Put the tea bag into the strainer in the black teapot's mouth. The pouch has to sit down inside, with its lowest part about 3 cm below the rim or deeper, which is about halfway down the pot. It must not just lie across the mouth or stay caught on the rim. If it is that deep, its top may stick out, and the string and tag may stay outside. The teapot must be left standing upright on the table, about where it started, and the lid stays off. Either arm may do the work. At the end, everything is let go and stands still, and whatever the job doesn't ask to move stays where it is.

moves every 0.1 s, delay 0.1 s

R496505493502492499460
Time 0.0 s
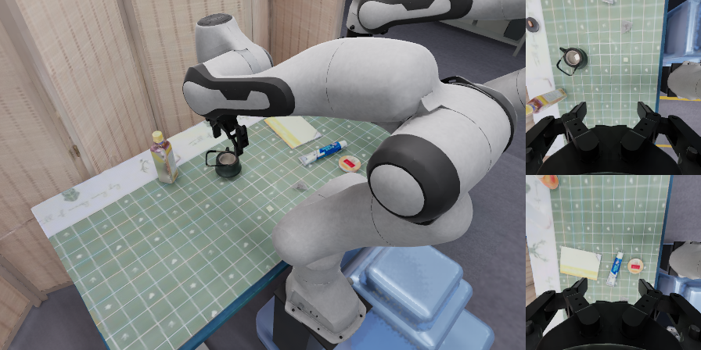C547 R569654508498600503568504427085e650574417 L476655425499600503566503425085e556573334

R491509487504484498460
R485515477505477496460
R482521470507474495460
R481525466507473495460
R482525465508472495468
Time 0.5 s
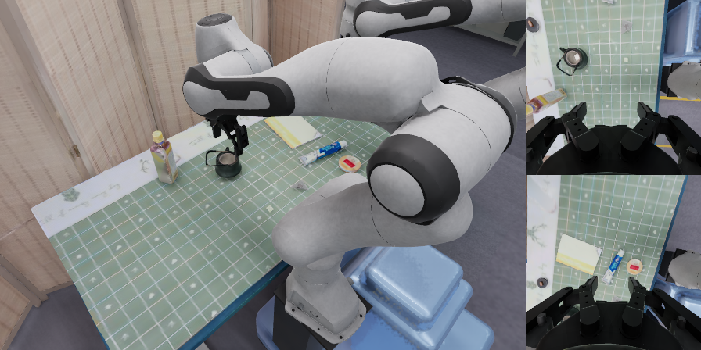C547 R562658500500600506583503445042e651574418 L476655425499600503566503425085e556573334

R484525465508472494478
R484524466508472494488
R484524467507472494500
R484524467507472493500
R483524468506472492500
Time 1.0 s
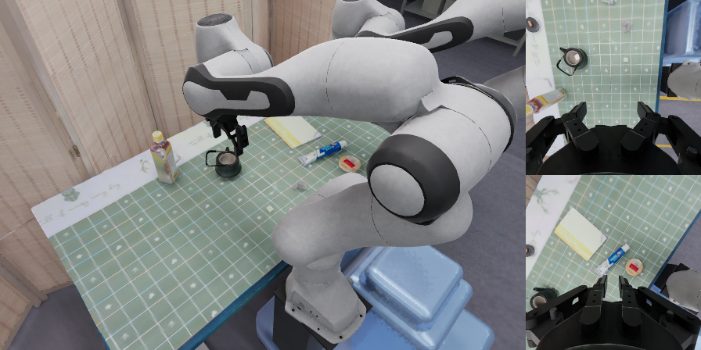C547 R555666487504599515597500476021e653574421 L476655425499600503566503425085e556573334

R482525468506472492500
R481526469505472491500
R481527469505472491500
R481528469504472490500
R480528469504472489500
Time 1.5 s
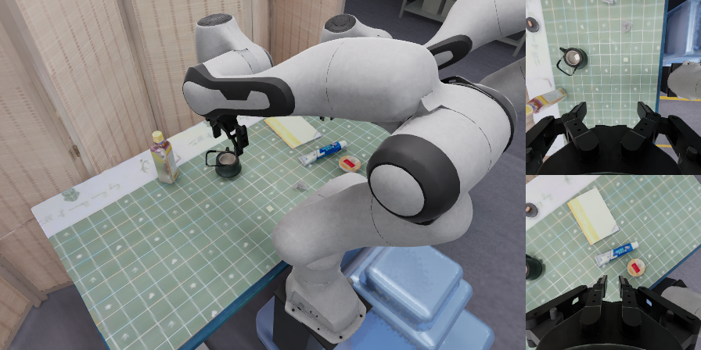C547 R548673475507597523599491509021e650571425 L476655425499600503566503425085e556573334

R480529469504472489500
R478528470504472489500
R477527470503473488500
R476527470503473487500
R475528470502474487500
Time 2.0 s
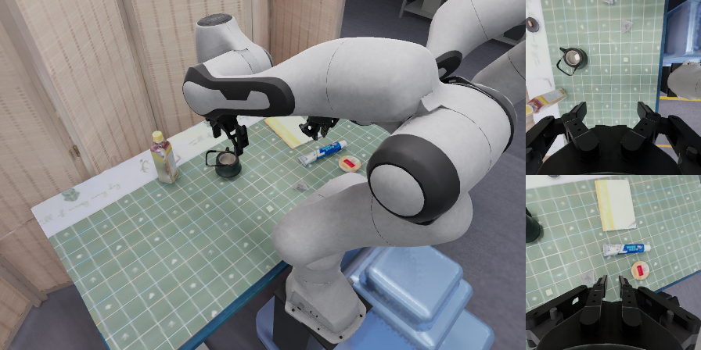C547 R541682463510594531589477540021e640568430 L476655425499600503566503425085e556573334

R475530469502474487500
R475532470502474486500
R476534470501474486500
R477536471501474485500
R477538473501474485500
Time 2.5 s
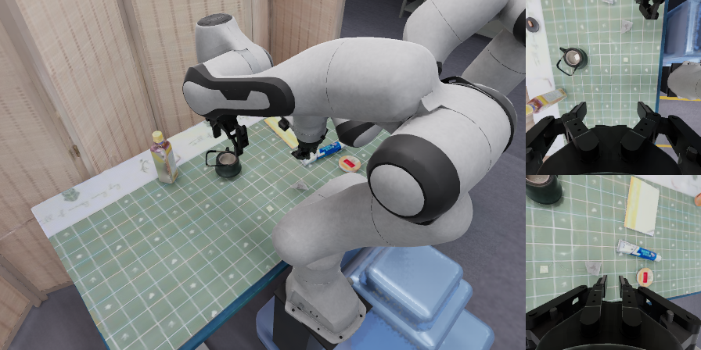C547 R534692453513591539567463564021e623566435 L476655425499600503566503425085e556573334

R480540476500475484500
R483540480500478485500
R487533485500483487500
R490529490500484488500
R493524494501485489500
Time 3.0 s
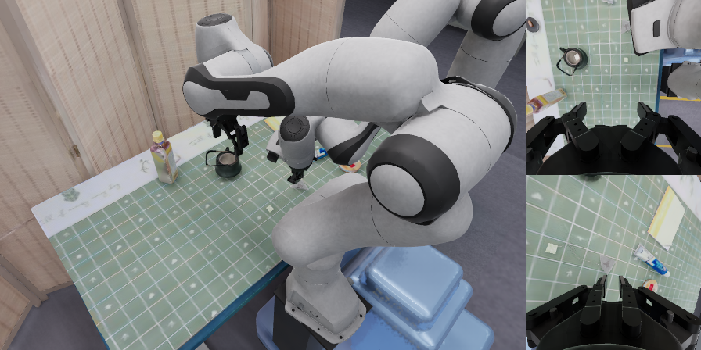C547 R529705446516589543542455579021e605568441 L476655425499600503566503425085e556573334

R495520496502487490500
R497517497502488491500
R498512498502491492500
R498510500502491492500
R499509501502491492500
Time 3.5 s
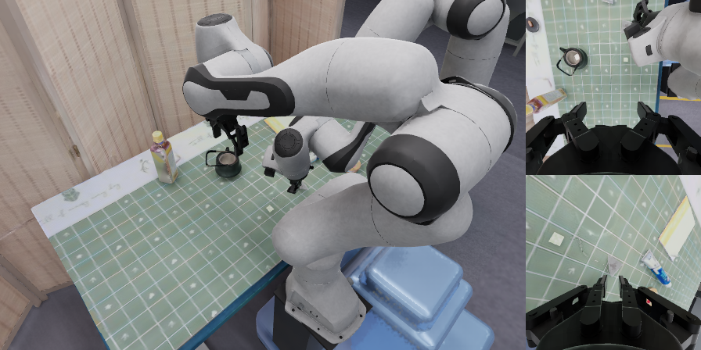C547 R528711445518587545527452583021e596570444 L476655425499600503566503425085e556573334

R499509502502489492500
R500510502502489491500
R500509502502490492500
R500506501502493494500
R499504501502495495500
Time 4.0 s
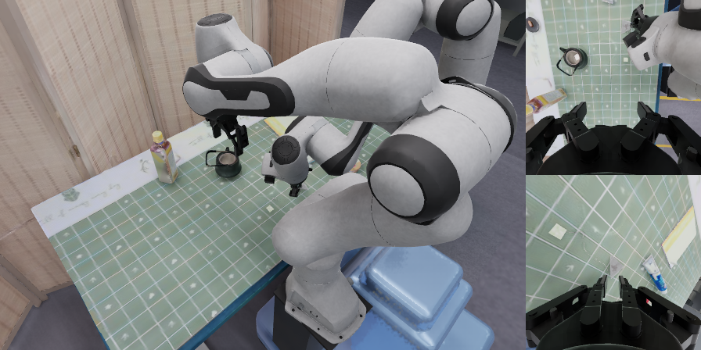C547 R528714446519586547515450585021e592572445 L476655425499600503566503425085e556573334

R499501501502497497500
R499500501502498497500
R500500501502498498500
R500500501502498498500
R500501501502498498500
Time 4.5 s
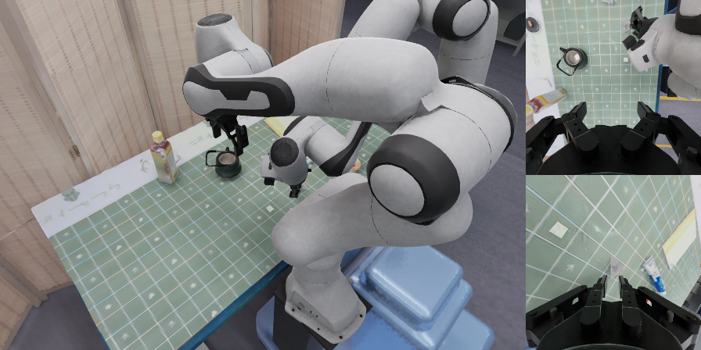C547 R528714446520585548513449585021e591572446 L476655425499600503566503425085e556573334

hold
hold
hold
hold
hold
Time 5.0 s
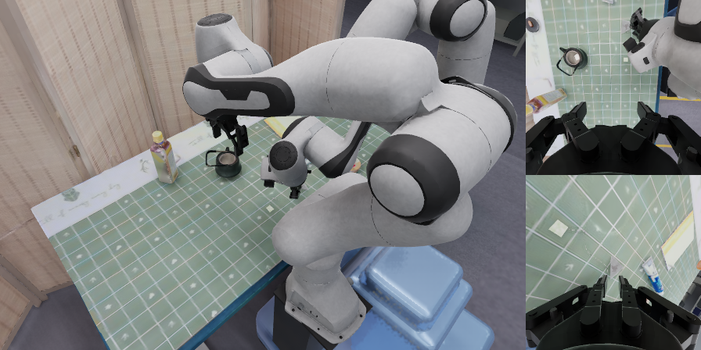C547 R528714446520585549511448585021e589573446 L476655425499600503566503425085e556573334

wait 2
R498508506500501500500
R496515511500502500500
R494521513
R494522510499503501500
R496522506499503501500
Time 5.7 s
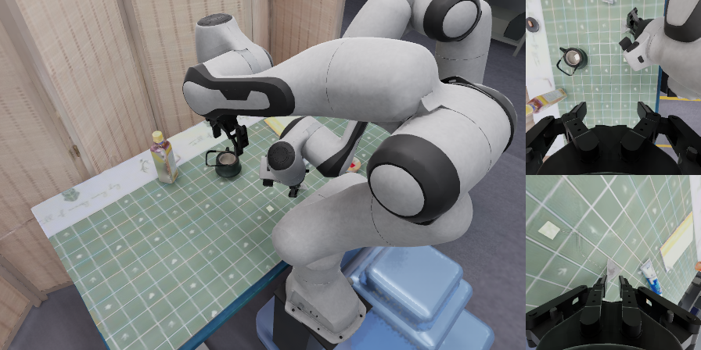C547 R527717450522583551510447584021e587575448 L476655425499600503566503425085e556573334

R498519503498503502500
R499517501498502503500
R499514501498502503500
R499512500498502503500
R500512500498502503500
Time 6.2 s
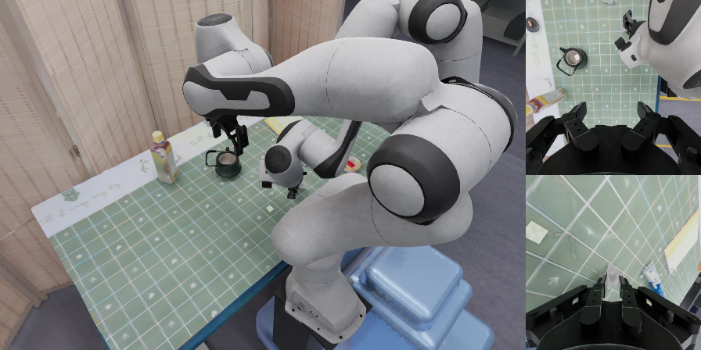C547 R527722452523583551510446584021e583577450 L476655425499600503566503425085e556573334

R500512501498502503500
R500511500498502503500
R500509499498502503500
R499507497498502503500
R499505496498502503500
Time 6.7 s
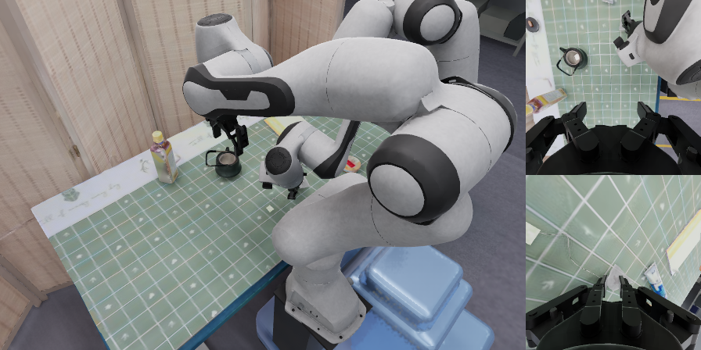C547 R528724454523583551510446584021e581578451 L476655425499600503566503425085e556573334

R498504496498502503500
R498504496498502503500
R499503497498501503500
R500503499
R502502500
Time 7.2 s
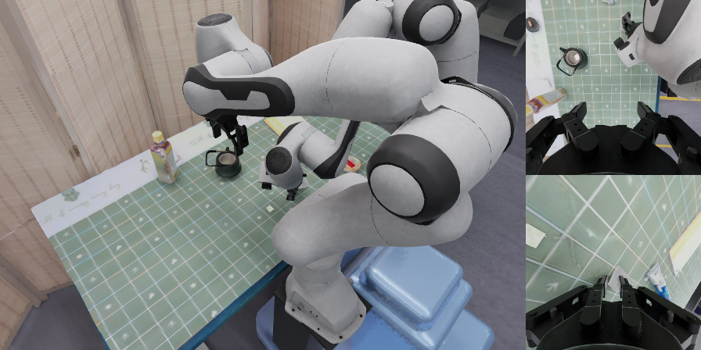C547 R526725452521585549513448584021e581578451 L476655425499600503566503425085e556573334

R503501501
R503500501
R502499501
R501499501
R501498501
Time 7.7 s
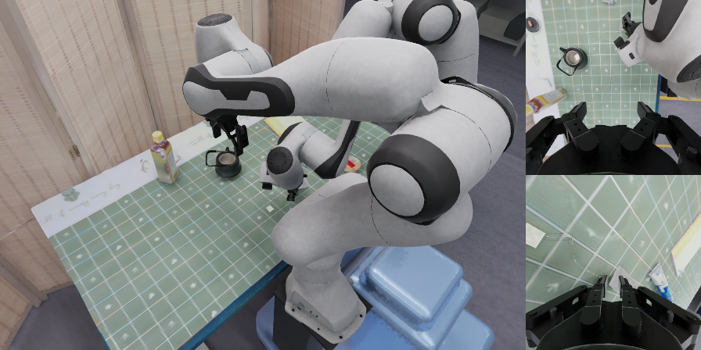C547 R527726453521585548513448585021e581578451 L476655425499600503566503425085e556573334

R500498501
R500498500
R500498500
R500498500
R501496502
R501495504
R501493506
R501492507
R501488504
R502484501
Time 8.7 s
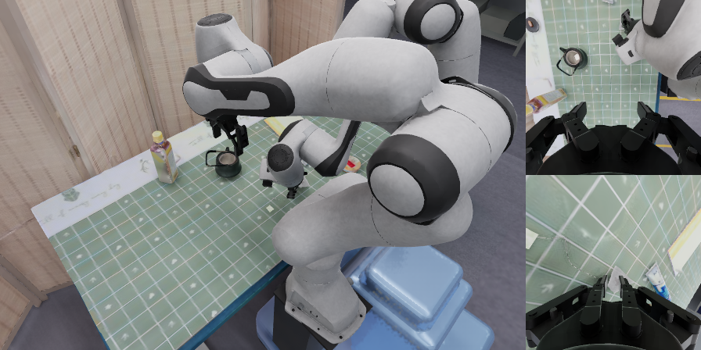C547 R527724455521585549514448584021e583577451 L476655425499600503566503425085e556573334

R504473491499501499500
R507463482499504498500
R508468483499504498500
R507476489500502497500
R508487495500501497500
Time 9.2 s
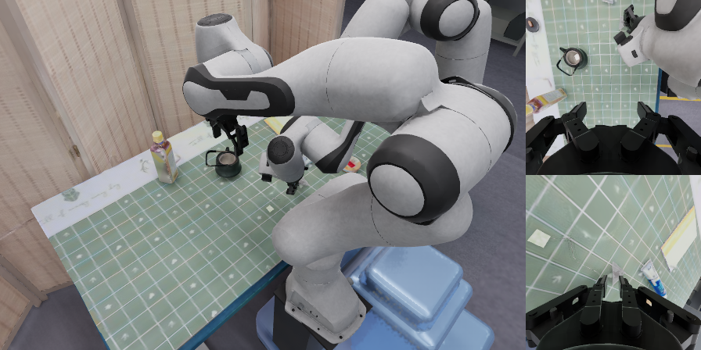C547 R526716451519585548517449584021e588574448 L476655425499600503566503425085e556573334

R509494498500501496500
R508497498500501495500
R507497497499502496500
R504497497499501497500
R501497497
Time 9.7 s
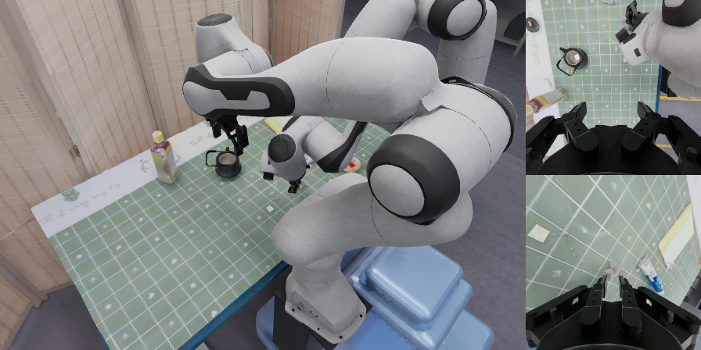C547 R529715451522585548517449584021e590573447 L476655425499600503566503425085e556573334

R499497498
R498498499
R498499499
hold
hold
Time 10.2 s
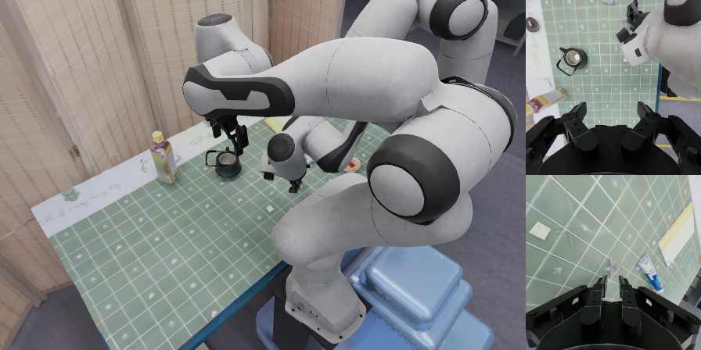C547 R528714451523585548516449584021e590573447 L476655425499600503566503425085e556573334

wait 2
R499506503500499500500
R498511506500497500500
R497517509500497500500
R496522512
R496525514
R495526514
R494522510
R494520508
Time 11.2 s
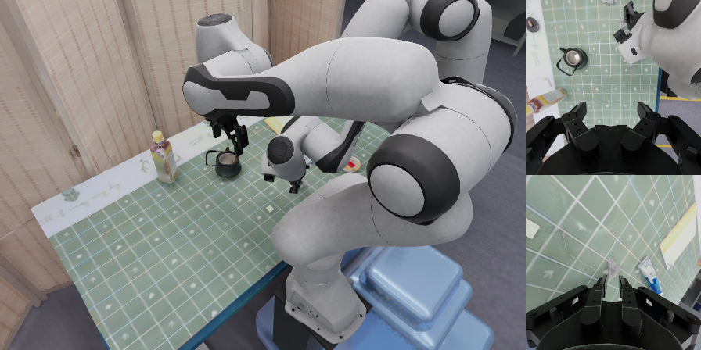C547 R529718454524584549513448584021e588574449 L476655425499600503566503425085e556573334

R494518507
R494517507500500503500
R495518507500500503500
R496518507500500503500
R495516506499500503500
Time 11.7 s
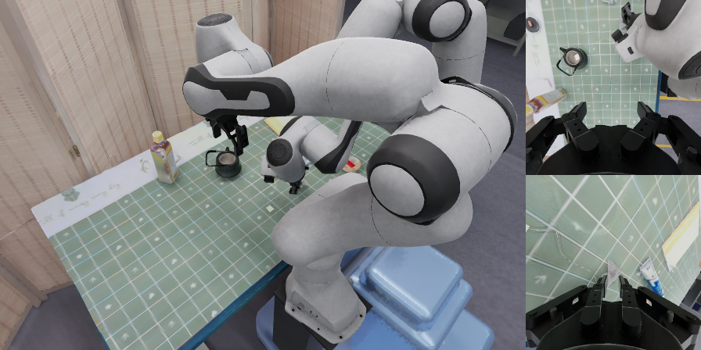C547 R529721456524584549512447584021e585576450 L476655425499600503566503425085e556573334

R495516505499500503500
R495515505499500504500
R495514505499500504500
R495512504499500504500
R496511503500500503500
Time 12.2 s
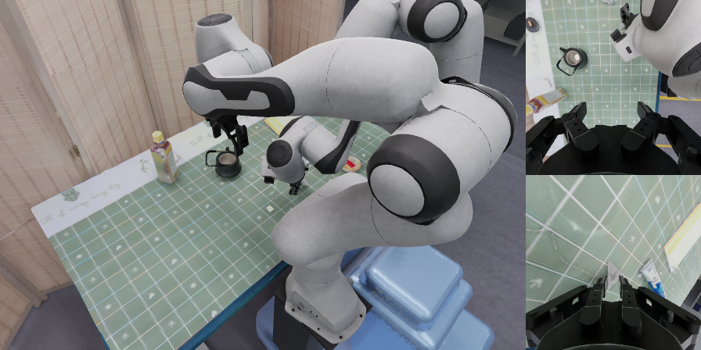C547 R529723457524584549513447584021e584577451 L476655425499600503566503425085e556573334

R496510503500500503500
R496510503500500503500
R496510503500500503500
R496509502
R498507501
